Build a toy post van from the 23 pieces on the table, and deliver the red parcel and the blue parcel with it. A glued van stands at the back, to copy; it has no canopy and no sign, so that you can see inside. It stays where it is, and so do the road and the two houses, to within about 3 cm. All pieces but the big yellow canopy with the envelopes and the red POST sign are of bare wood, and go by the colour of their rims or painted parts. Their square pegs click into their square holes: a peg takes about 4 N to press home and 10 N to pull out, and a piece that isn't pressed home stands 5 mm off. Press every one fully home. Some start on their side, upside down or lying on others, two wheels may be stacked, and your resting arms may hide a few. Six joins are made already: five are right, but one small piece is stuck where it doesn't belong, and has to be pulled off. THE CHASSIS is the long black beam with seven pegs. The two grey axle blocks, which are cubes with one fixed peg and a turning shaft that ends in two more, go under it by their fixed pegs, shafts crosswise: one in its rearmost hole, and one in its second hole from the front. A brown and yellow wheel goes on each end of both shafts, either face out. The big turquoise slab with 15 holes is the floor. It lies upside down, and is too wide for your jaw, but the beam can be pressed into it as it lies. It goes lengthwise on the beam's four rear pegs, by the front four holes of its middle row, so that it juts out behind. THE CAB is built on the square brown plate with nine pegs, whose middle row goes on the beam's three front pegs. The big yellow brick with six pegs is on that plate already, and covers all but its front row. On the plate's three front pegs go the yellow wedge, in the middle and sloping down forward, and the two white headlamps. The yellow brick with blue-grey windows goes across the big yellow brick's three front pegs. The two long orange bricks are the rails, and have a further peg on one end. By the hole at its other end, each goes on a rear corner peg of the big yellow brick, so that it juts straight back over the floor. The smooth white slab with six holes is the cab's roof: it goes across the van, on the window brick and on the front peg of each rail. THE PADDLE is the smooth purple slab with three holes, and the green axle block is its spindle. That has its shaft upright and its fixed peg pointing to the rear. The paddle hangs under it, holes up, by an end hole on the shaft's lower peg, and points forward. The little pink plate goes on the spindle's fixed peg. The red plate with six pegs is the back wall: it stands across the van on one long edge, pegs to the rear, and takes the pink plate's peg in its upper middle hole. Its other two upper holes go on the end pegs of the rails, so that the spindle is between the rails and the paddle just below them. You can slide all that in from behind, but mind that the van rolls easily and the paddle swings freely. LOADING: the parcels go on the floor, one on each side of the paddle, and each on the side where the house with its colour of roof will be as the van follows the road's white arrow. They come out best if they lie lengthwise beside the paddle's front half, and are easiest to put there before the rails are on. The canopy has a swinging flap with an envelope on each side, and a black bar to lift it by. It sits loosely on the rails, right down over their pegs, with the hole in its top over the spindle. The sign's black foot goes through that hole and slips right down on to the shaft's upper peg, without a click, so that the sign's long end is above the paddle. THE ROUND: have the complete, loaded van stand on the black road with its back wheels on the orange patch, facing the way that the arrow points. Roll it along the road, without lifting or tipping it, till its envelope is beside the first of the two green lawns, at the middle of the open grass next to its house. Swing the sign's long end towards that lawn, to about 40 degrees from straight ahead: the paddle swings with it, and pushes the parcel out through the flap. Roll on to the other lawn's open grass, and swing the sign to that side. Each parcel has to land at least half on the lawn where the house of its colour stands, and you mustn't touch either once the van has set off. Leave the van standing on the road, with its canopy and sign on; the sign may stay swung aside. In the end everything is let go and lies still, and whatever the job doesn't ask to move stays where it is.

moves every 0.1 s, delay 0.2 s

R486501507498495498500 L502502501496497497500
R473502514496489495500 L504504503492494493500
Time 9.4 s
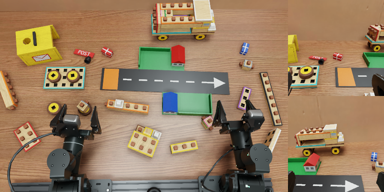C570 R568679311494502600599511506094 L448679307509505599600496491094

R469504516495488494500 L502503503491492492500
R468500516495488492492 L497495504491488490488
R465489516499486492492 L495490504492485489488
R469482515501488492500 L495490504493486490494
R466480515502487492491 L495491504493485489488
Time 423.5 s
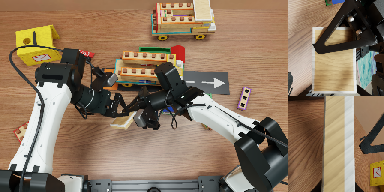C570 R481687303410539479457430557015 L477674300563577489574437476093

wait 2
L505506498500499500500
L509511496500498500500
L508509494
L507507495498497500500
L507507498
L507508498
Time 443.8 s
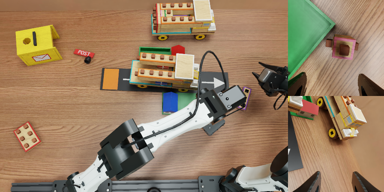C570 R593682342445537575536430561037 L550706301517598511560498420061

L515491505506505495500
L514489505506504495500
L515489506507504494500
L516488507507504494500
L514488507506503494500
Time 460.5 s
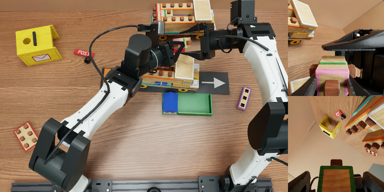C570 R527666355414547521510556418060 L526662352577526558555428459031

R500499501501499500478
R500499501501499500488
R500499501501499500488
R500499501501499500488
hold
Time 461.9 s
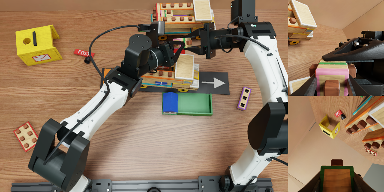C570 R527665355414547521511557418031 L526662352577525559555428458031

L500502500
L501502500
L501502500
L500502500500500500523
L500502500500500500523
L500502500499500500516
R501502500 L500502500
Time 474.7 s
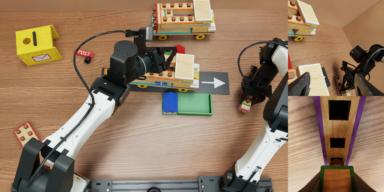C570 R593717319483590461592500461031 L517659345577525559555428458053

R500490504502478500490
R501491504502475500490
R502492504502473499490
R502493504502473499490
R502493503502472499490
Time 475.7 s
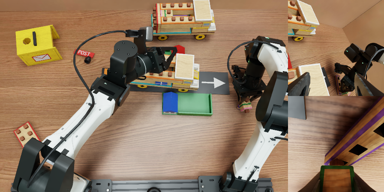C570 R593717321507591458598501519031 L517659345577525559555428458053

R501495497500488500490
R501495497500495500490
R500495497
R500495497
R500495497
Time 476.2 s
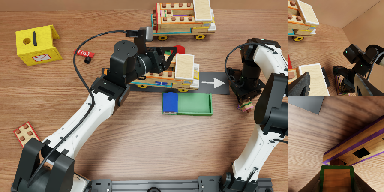C570 R593717321513591460594502535031 L517659345577525559555428458053

R500495497
R501496498
R501496499
R501496501
R500496501
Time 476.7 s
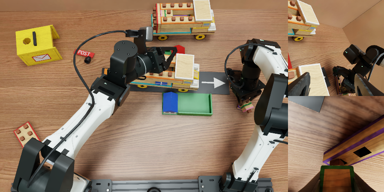C570 R593717320514591460593501536031 L517659345577525559555428458053

R500496502
R500497502
R500497502
R500498502
R500498501
hold
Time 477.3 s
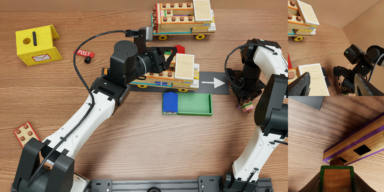C570 R593716320514591461593501536031 L517659345577525559555428458053

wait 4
R501500500500494500490
R501499500500487499490
R502499499499482499490
R502500498498479499490
R502502497497484499490
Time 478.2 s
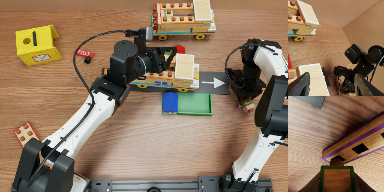C570 R593715321517591463590500543031 L517659345577525559555428458053

R502503497497489499490
R502503497498494499490
R501503498499497499490
R500503498
R500503498
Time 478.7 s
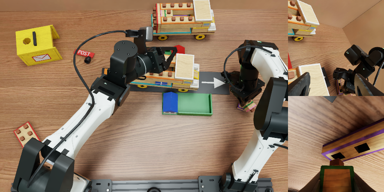C570 R594715320522591464584501554031 L517659345577525559555428458053

R500502498
hold
hold
hold
R501501500
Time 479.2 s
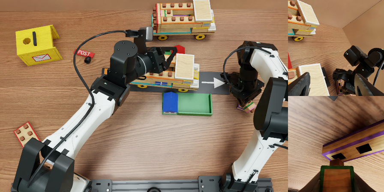C570 R594716319523590464583501555031 L517659345577525559555428458053

R501502500
R502503500
R502503500
R502503500
R502504499
R502504499
R502503498
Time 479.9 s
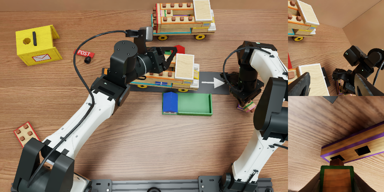C570 R594716320524591465583500556031 L517659345577525559555428458053

R502503499
R502503499
R502503499
R502503499
R502503499
R501502499
R500502499
R500502499
R500502500
R500502499
R500502500
R500502500
R500502500
R500502500
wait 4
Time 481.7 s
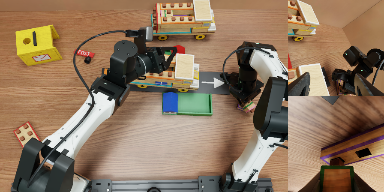C570 R594717320524590464583500556031 L517659345577525559556428458053

hold
R501501500
hold
R501502500
R501502500
R501503500
R501504500
R500504499
R500504499
R500504498
R500504496
R500503496
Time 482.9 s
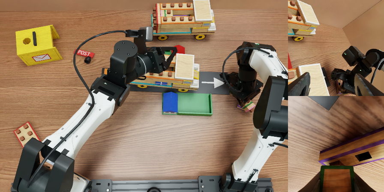C570 R594718321524591465583500556031 L517659345577525559556428458053

R500502496
R500502496
R500502496
R500502496
R499502496
R499501497
R499501498
hold
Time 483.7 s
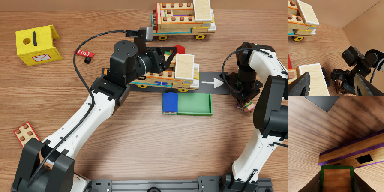C570 R594719321524591465583499556031 L517659345577525559556428458053

hold
R497506499499501502490
R495512499498502503490
R494516499498503504490
R492520499497503505490
R492517498497503505490
R492517497497503505490
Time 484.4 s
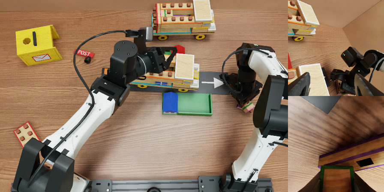C570 R594720320524590465583500556031 L517659345577525559556428458053

R495512498497502503490
R497507498497502502490
R499503498498501501490
R501499500499501499490
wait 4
R500501500499510500490
R499502500499518501490
R499502502500525500490
R498502504501528500490
R498502504502530500490
R498502504502531500490
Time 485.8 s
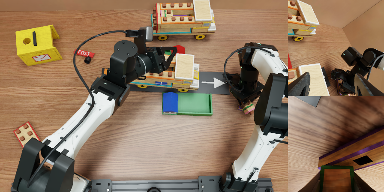C570 R595720319517589459592501540031 L517659345577525559556428458053

R498502504501531499490
R498502504500531499490
R498502504500531499490
R498502504500531499490
R498502503500531499490
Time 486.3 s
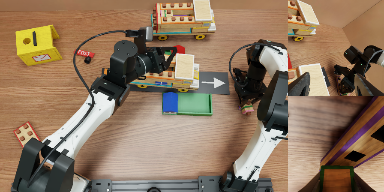C570 R595720319501590456600501505031 L517659345577525559556428458053

R498502503500530499490
R498502503499530499490
R498502503499530499490
R498502503499522499490
R498502503499514499490
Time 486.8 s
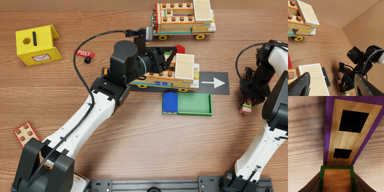C570 R595720319486590459595501470031 L517659345577525559556428458053

R499502503499508499490
R499502502499505499490
R500502502499503499490
R500502502499503499490
R500502502
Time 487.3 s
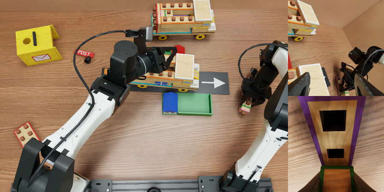C570 R595720319483590460592500460031 L517659345577525559556428458053

R500502502
R500502502
R500502502
R500502502
R500502502
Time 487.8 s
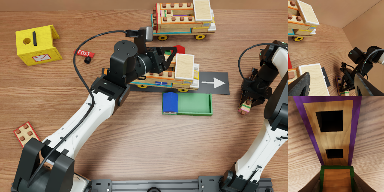C570 R594720319482590460591499458031 L517659345577525559556428458053

R500502502
R500501501500496500490 L486506499499502505500
R500500500500493500490 L472512499498505509500
R500500500500491500490 L464511498499508512500
R500500500500492500490 L464503494502511511510
R500500500500493500490 L467496490505513511510
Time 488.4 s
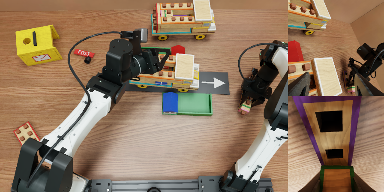C570 R595720319482590460591499458031 L508667347573538556563430466053

R500500500500494500490 L467493488506514510505
R500500500500494500490 L481486490509513506500
R500498500500494499490 L481485490509513506511
R501497501500495499490 L476490487507513507511
R501496502500497499490 L467494487506512509505
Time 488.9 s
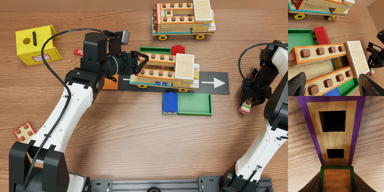C570 R595720319483590459592500461031 L494672345572551547569437463068

R501496502 L479488492508510506500
R501492502 L480488492509511506510
R501488502 L475492489507512507510
R501484503 L466498487505512508505
R501486505 L479495493508510506500
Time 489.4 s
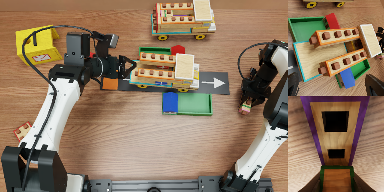C570 R595719318483589457593499462031 L481675340569561539573444460083

R501489507503498499490 L480498494507511506511
R501490507504498499490 L475503490504511507511
R500491506504498499490 L466506489503511508505
R500490506504499499490 L477503495505509506500
R500490506504499499490 L478503494506510506500
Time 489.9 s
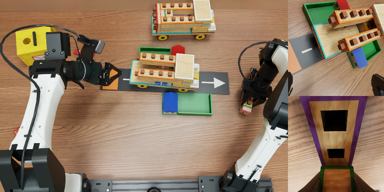C570 R595718318483588456593499463031 L467677335565569533575451455093

R500491506504499499490 L473505490504510508500
R500491505503499499490 L464508488502510510500
R500492504 L475506494504508508500
R501493503 L475507494504509508500
R501494502 L471509489502509509500
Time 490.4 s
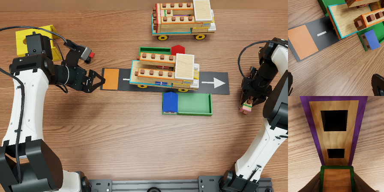C570 R595718319484589457593499464031 L455680332560575528576458449093

R501494501 L463512486501509511500
R501496501 L473509492502508508500
R500498500 L474509491502509509500
L471510487501509509500
L464512483500509511500
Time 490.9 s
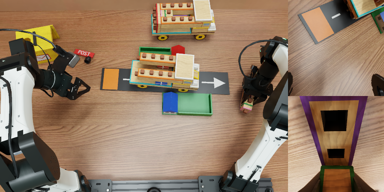C570 R595716319485590458593499464031 L442684327553582522576466444093

L474509489501507508500
L474510488500508509500
L471511485499508509500
L464514481498509510500
L475511487499508508500
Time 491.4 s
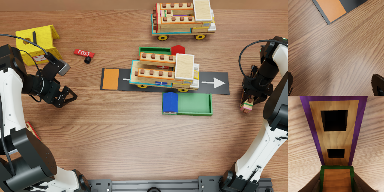C570 R595716319485590458593499464031 L431688321545587518576473440093

L476512486499508508500
L473513483498508509500
L466517478497509511500
L476515482497507508500
L478518480496508508500
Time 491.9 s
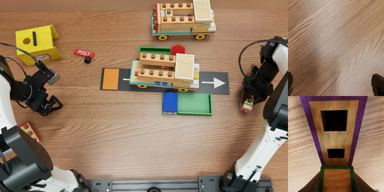C570 R595716319485590459593499464031 L418692316535593514574482436093

L477522476496509508500
L471526472495509510500
L481520478495508507500
L483521477495508507500
L480524475495509509500
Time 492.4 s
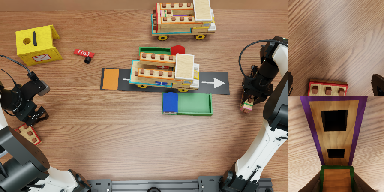C570 R595716319485590459593499464031 L407697309523597509572489431093

L477527471494508509500
L484520475495507507500
L489518478496507507500
L492517480496507506500
L494515480496506506500
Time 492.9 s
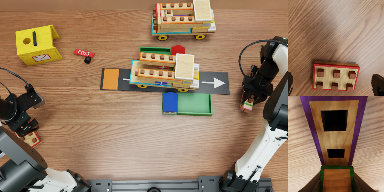C570 R595716319485590459593499464031 L397706302511599503567495426093

L494511483497505505500
L496509485498505505500
L497506487499504504500
L499505488499504503500
L499505489499503503500
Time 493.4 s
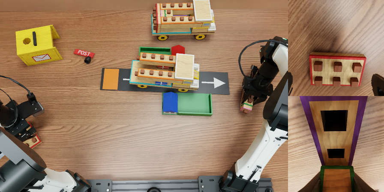C570 R595716319485590458593499464031 L394710297505600500564497423093

L499505490499503503500
L499505489499503503500
L501503491500502502500
L503501493
L504499495
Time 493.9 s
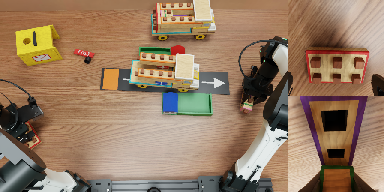C570 R595716319485590458593499464031 L392712295502600498562498421093

L504499495
L504500495
L504500495
L503500497
L502500498
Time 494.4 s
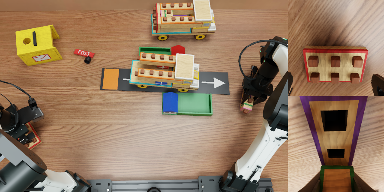C570 R595716319485590458593499464031 L393712294501600499561498421093

hold
hold
hold
hold
L500503500500500501500
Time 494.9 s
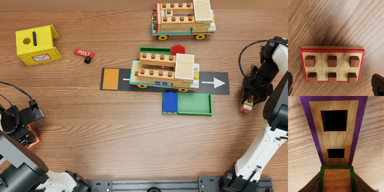C570 R595716319485590458593499464031 L393712294501600499561498421093

L501506498
L502508498
L501509498
L500509499
L501510499
L501511499
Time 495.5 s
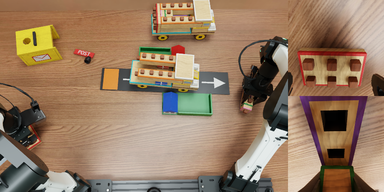C570 R595716319485590458593499464031 L393715294499600500561501421093

L501512499
L501513499
L501515499
L501514499498500498500
L501514498498500498500
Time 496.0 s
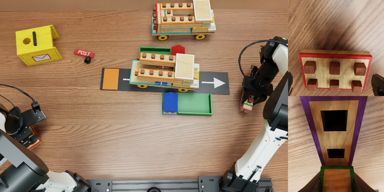C570 R595716319485590458593499464031 L392717295498600502561503421093

L501513498497500498500
L502512498497500497500
L502511498497500497500
L502509498497500498500
L502508498498500498500
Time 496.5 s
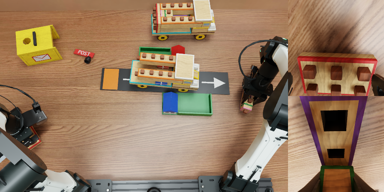C570 R595716319485590458593499464031 L392719295498600502561503421093

L502508498498500498500
L503508498497500498500
L502507498498500498500
L501504499
hold
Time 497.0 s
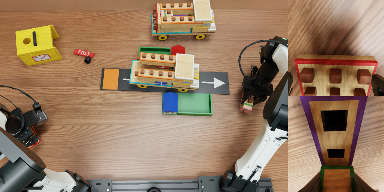C570 R595716319485590458593499464031 L392720294499600500561501421093

hold
hold
L500500500500500500470
L500500500500500500470
L500500500500500500485
